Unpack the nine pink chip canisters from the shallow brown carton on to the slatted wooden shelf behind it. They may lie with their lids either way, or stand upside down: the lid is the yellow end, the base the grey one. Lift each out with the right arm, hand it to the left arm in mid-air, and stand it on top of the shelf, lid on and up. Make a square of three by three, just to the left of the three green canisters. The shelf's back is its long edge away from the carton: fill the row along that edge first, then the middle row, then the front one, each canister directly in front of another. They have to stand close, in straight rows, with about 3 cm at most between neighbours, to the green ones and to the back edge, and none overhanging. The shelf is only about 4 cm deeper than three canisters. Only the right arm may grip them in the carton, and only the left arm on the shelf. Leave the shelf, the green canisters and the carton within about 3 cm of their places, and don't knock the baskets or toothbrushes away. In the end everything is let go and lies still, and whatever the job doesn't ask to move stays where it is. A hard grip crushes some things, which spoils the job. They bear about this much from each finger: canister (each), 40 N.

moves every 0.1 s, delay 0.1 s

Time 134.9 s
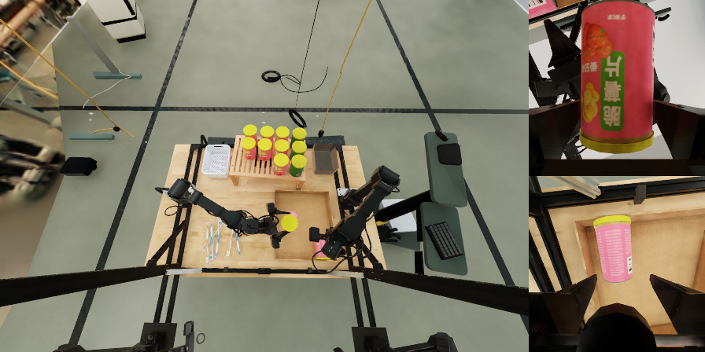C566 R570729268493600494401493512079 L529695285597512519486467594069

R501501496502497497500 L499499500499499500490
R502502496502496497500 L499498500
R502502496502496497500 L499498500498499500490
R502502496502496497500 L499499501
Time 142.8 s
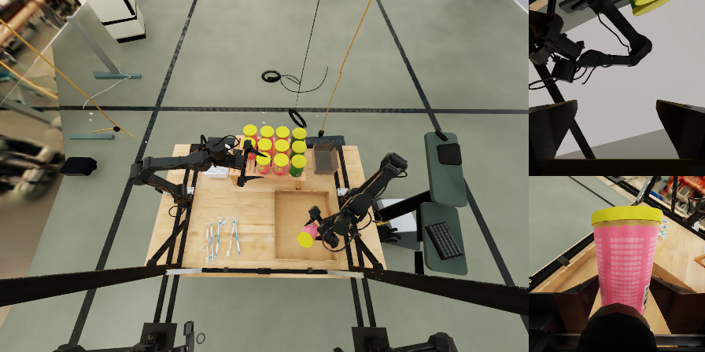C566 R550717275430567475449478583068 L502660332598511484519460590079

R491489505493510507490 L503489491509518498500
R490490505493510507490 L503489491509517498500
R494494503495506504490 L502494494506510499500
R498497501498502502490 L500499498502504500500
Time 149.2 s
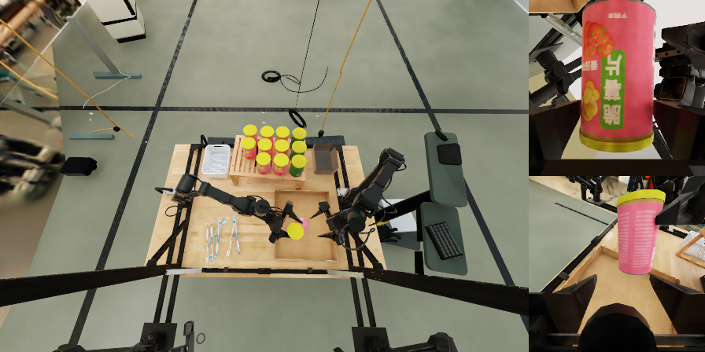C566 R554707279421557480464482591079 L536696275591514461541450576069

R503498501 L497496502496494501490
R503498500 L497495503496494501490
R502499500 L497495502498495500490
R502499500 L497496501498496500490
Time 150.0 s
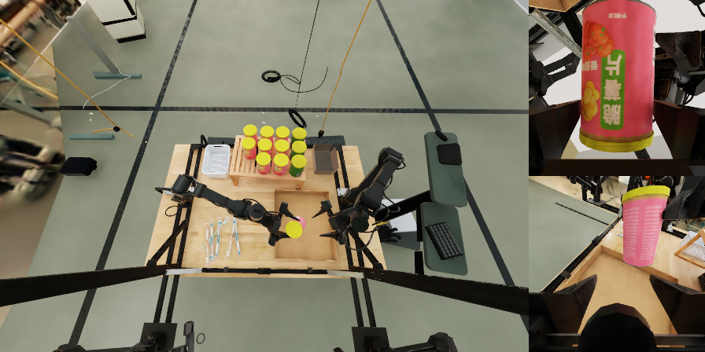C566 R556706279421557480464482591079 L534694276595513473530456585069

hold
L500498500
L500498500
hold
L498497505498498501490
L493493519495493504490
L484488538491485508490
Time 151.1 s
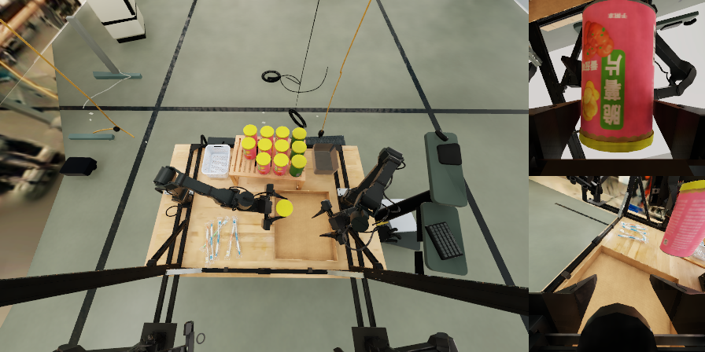C566 R556706279421557480464482591079 L521686301597524503503476597069

L426494578484465505490
L423498572486465502490
L425501562489468500490
L433502550492473498490
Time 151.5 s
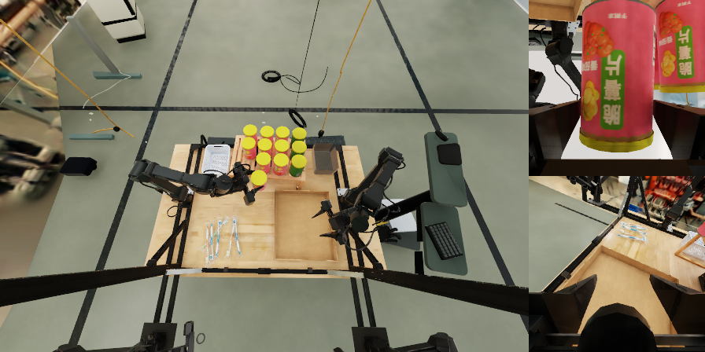C566 R556706279421557480464482591079 L492682332584534542457494590069

L447503536495480498490
L467502521497488499490
L487502508499495500490
L498501501
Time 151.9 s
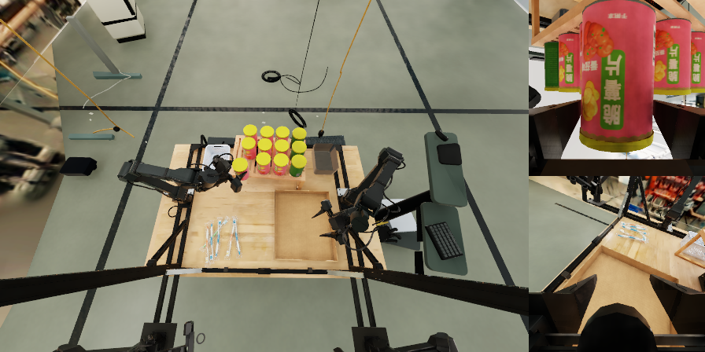C566 R556706279421557480464482591079 L473683345572535560436501577069

hold
hold
hold
L501501503
L502502506
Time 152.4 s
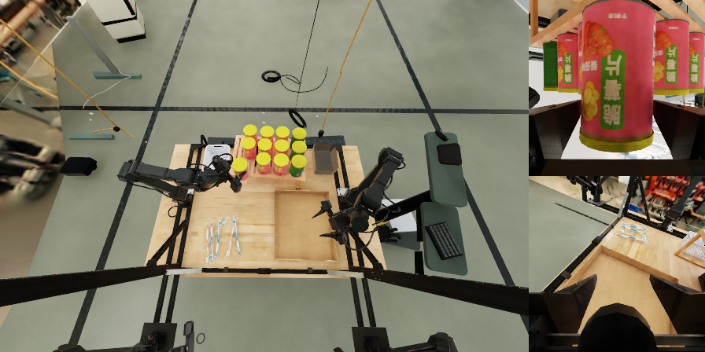C566 R556706279421557480464482591079 L473683345572535560436501577069

L505505513
L507507517
L508508520500500499490
L508508521
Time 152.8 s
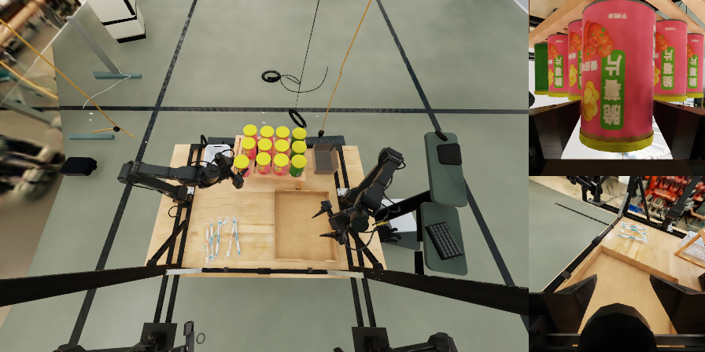C566 R556706279421557480464482591079 L475685351572535560435501576069

L508509519
L508509515501500500490
L507509509
L505509506
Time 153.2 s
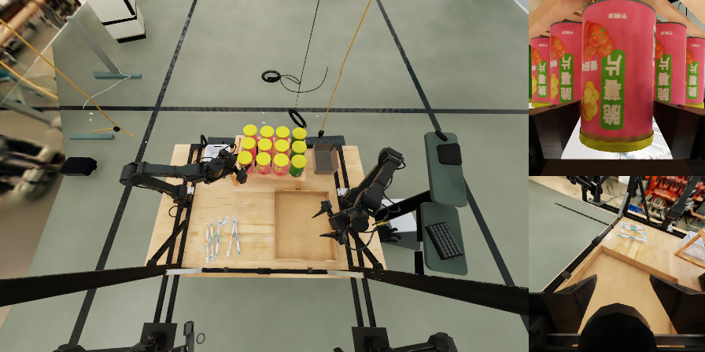C566 R556706279421557480464482591079 L478689358572535560435501576069

L502506503
L501505501
L500503500500500500514
L500502500500500500511
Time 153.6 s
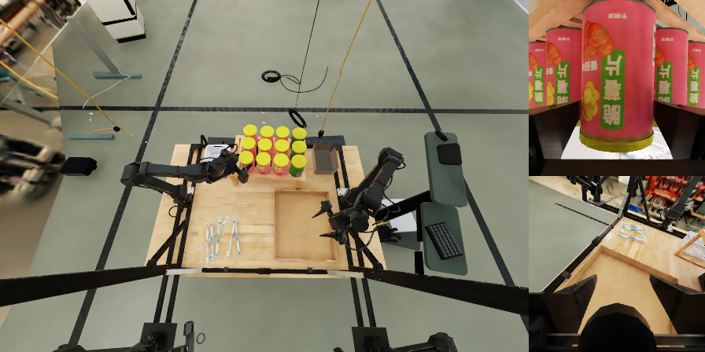C566 R556706279421557480464482591079 L479691359572534561435501576070

L499501499500500500509
L498500498
L491496492
L485493488
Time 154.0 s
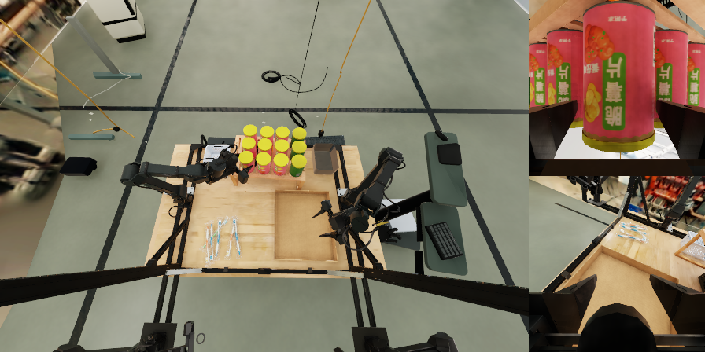C566 R556706279421557480464482591079 L478691358572534560435501576079

L478486482
L474481479
L473478479
L474479480499500501500
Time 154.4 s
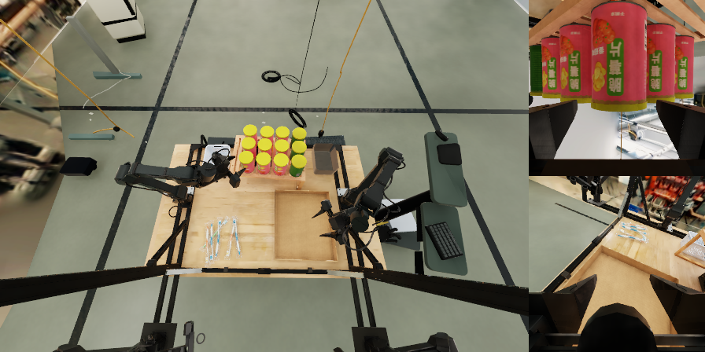C566 R556706279421557480464482591079 L468683350572534561436500577079

L482483486
L489490492
L495496497
L498498498
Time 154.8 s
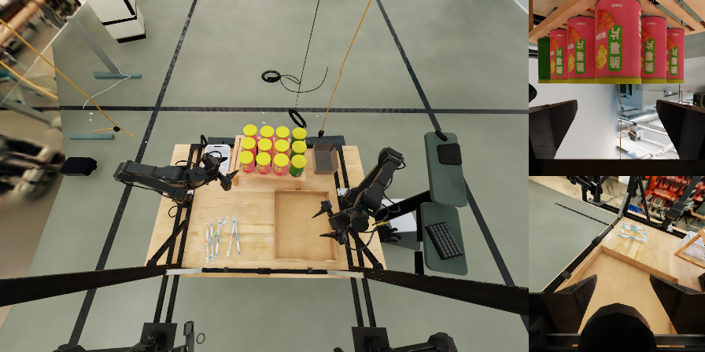C566 R556706279421557480464482591079 L463678346572535560436500577079

hold
hold
hold
hold
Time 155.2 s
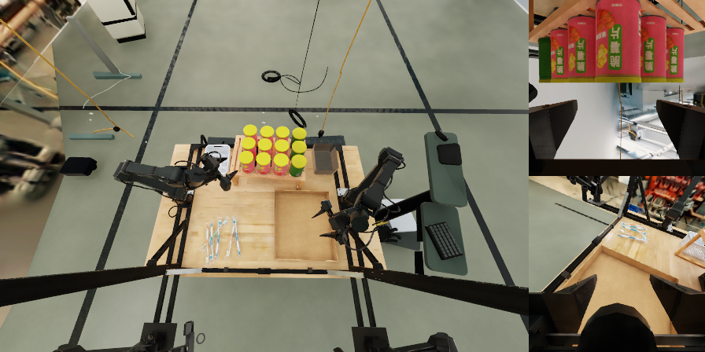C566 R556706279421557480464482591079 L463678345572534560436500577079

hold
hold
hold
hold
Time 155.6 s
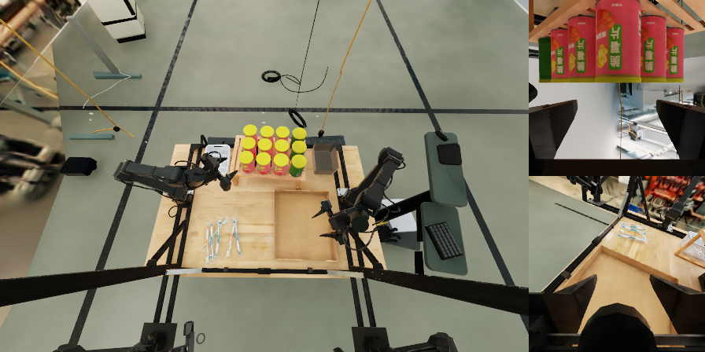C566 R556706279421557480464482591079 L463678345572534560436500577079

hold
hold
hold
hold
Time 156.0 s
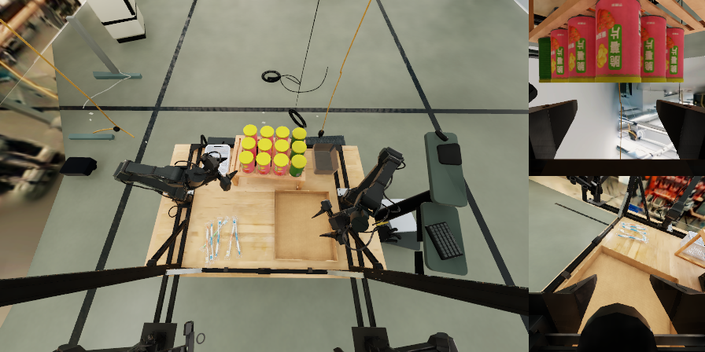C566 R556706279421557480464482591079 L463678345572534560436500577079

hold
hold
hold
hold
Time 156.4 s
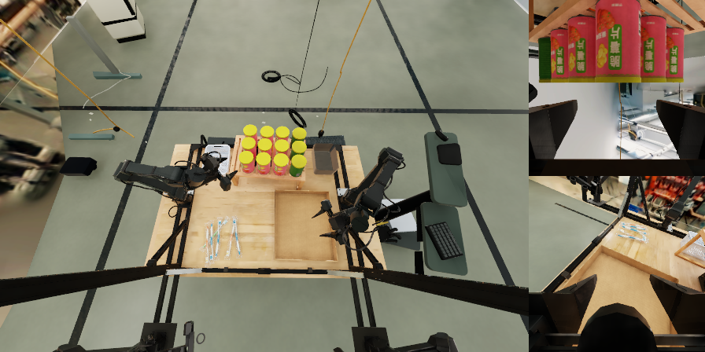C566 R556706279421557480464482591079 L463678345572534560436500577079

done
